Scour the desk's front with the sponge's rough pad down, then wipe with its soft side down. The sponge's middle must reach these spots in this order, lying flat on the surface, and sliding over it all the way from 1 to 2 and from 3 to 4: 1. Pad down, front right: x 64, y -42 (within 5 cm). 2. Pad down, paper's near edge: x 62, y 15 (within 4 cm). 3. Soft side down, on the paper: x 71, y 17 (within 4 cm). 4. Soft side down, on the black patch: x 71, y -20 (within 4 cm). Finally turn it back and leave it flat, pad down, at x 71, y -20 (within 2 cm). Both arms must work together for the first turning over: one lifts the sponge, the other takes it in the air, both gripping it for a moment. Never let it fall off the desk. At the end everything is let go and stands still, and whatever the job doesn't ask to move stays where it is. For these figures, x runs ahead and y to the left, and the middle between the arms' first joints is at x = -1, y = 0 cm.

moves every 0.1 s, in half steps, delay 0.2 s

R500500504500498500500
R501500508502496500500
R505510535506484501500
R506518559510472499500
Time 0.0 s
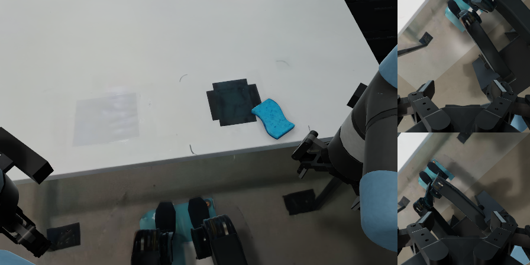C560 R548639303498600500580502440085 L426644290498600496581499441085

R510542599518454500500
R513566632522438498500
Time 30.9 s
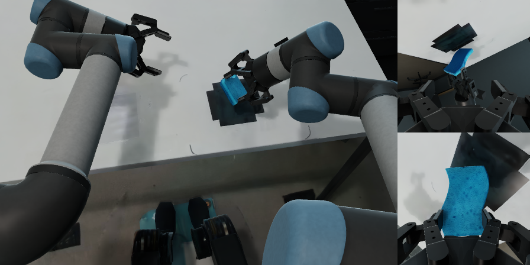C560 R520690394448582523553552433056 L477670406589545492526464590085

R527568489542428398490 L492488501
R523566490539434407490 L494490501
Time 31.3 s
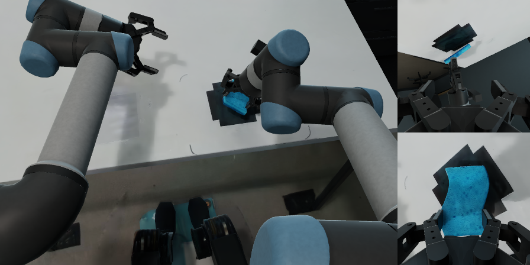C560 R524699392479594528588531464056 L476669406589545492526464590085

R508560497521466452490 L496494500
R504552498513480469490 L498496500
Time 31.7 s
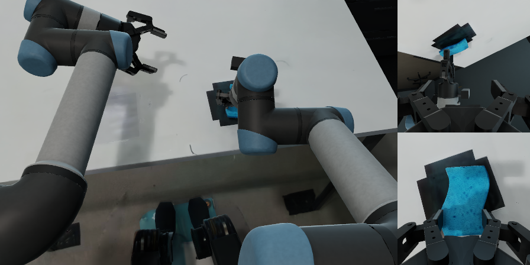C560 R525706391500593538599506486056 L475668406589545493526464590085

R502524500
R500518500
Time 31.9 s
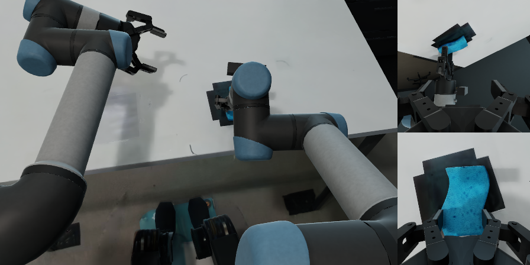C560 R526709391503592540599502489056 L475668406589545493526464590085

R500512502
R500508502
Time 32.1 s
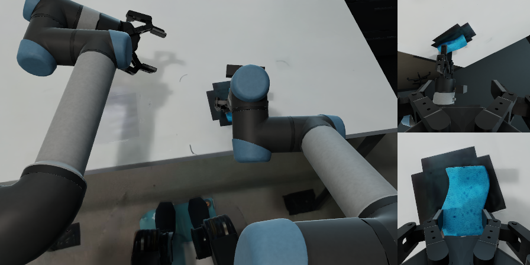C560 R526710391504592540599501490056 L475668406589545493526464590085

R500508502
R500506502
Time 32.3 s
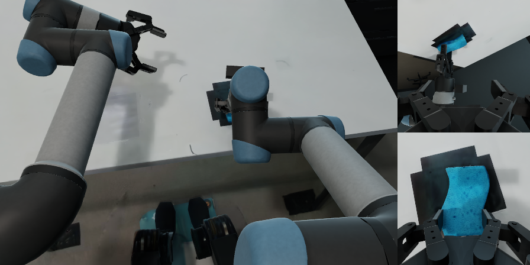C560 R526710391504592540600500490055 L475668406589545493526464590085

R500506502
R500504500
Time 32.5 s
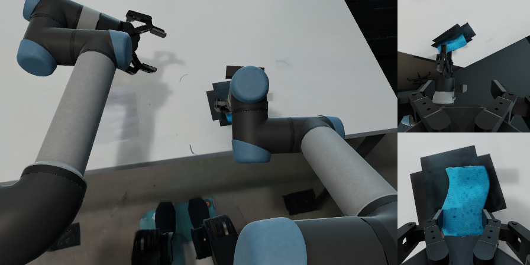C560 R526711391504592540600500490055 L475668406589546493526464589085

hold
hold
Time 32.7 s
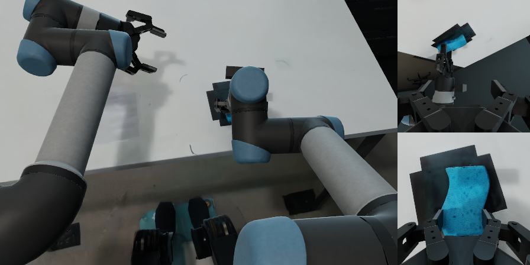C560 R526711391504592540600500490055 L475668406589546493526464589085

hold
R500500500500500500530
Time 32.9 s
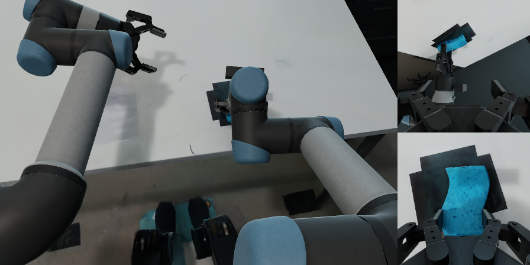C560 R526711391504592540600500490055 L475668406589546493526464590085

R500500498500500500530
R500496498500500500530
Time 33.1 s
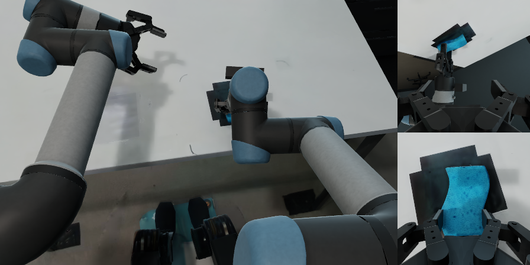C560 R526711391504592540600500490055 L475668406589546493526464590085

R500492496500500500530
R499466486500500500528
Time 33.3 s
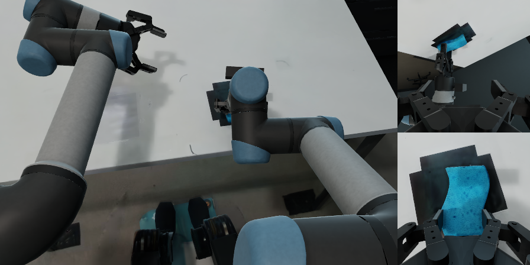C560 R526711391504592540600500490056 L475668406589546493526464590085

R498442476500500500513
R496412463
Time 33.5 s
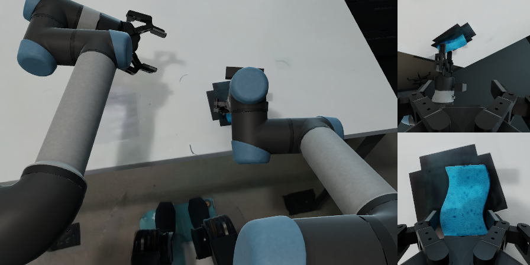C560 R526711391504592540600500490078 L475668406589546493526464590085

R494392455
R494390455
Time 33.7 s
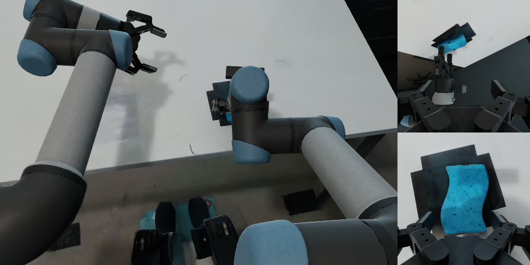C560 R526709390504592540600500490085 L475668406589546493526464590085

R496394457
R497416466
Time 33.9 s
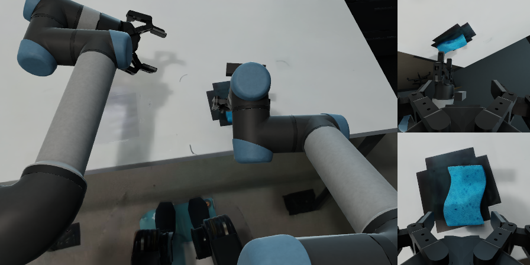C560 R525703387504592539600500490085 L475668406589546493526464590085

R498436476
R498456484
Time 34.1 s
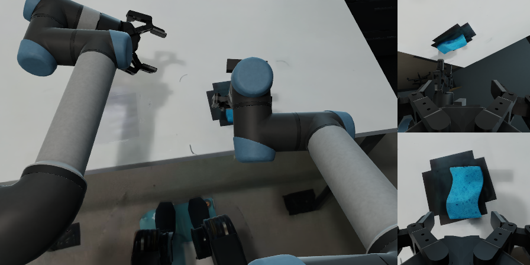C560 R525697385504592539600500490085 L475668406589546493526464590085

R499472492
R498480496
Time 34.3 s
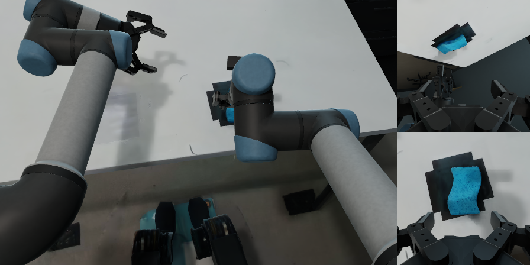C560 R525694383504592539600500490085 L475668406589546493526464590085

R500486498
R500488500
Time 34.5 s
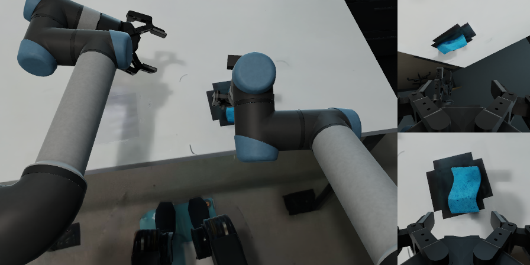C560 R525692382504592539600500490085 L475668406589546493526464590085

R500488500
R500490500
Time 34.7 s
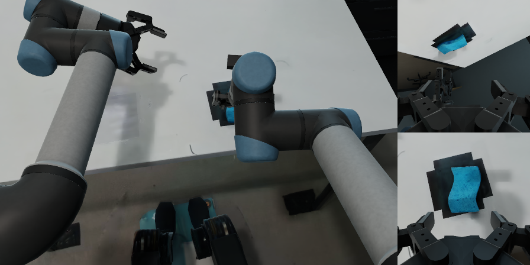C560 R525692382504592539600500490085 L475668406589546493526464590085

R500492500
R500494502
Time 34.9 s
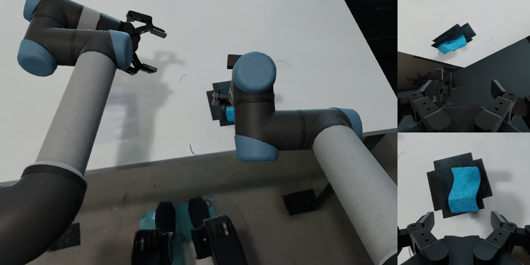C560 R525692382504592539600500490085 L475668406589546493526464590085

hold
hold
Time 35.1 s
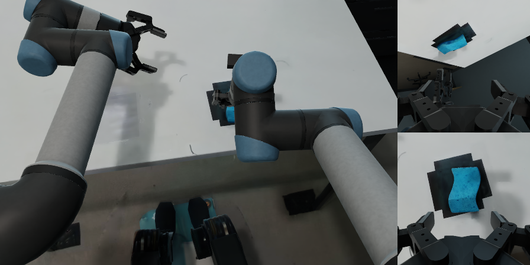C560 R525691382504592540600500490085 L475668406589546493526464590085

hold
hold
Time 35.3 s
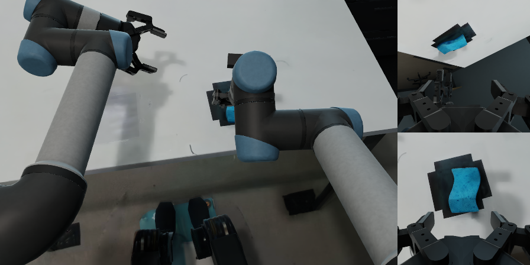C560 R525691382504592540600500490085 L475668406589546493526464590085

hold
hold
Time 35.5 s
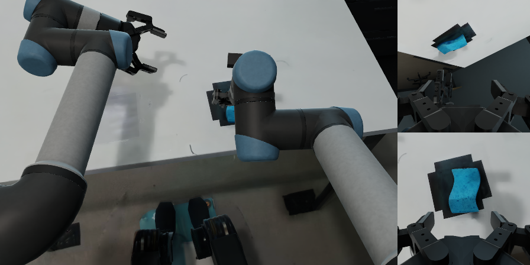C560 R525690382504592540600500490085 L475668406589546493526464590085

hold
hold
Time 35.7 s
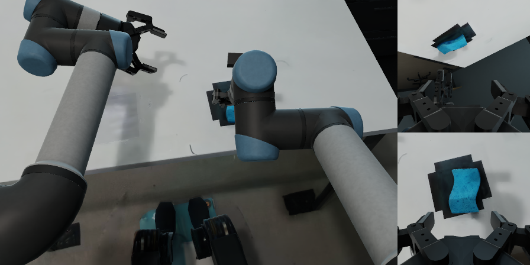C560 R525690382504592540600500490085 L475668406589546493526464590085

hold
hold
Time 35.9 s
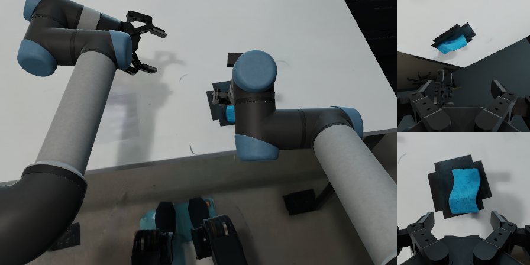C560 R525690382504592540600500490085 L475668406589546493526464590085

hold
hold
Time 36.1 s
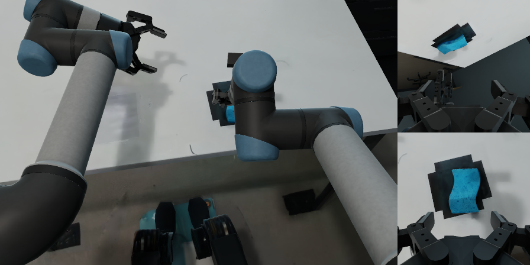C560 R525690382504592540600500490085 L475668406589546493526464590085

hold
hold
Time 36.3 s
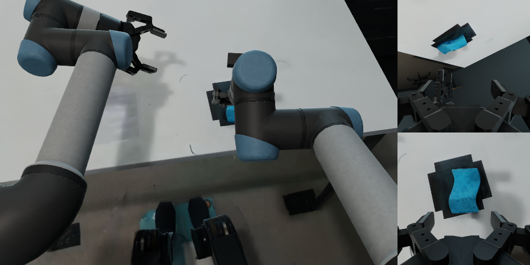C560 R525690382504592540600500490085 L475668406589546493526464590085

hold
hold
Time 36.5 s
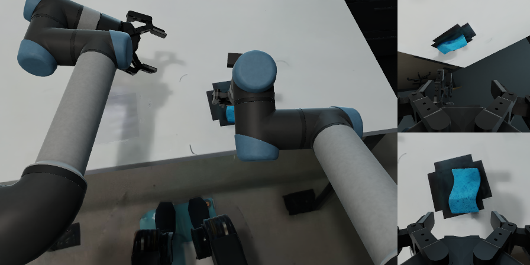C560 R525691382504592540600500490085 L475668406589546493526464590085

done
